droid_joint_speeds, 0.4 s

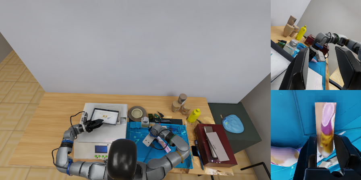R joints -61 -68 66 -10 -8 -8 70, 242 -160 31, -2 10 -100, 65 76 6, 23. L joints -22 83 -9 9 -98 35 -73, 263 160 244, 24 -95 18, -81 -9 57, 37. Camera -118 -22 1035, 63 -2 -78, 0 -100 3

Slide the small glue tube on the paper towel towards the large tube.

[0.00, 0.01, 0.01, 0.03, -0.01, -0.02, -0.01, 1.00, 0.00, 0.00, 0.00, 0.00, 0.00, 0.00, 0.00, 0.55]
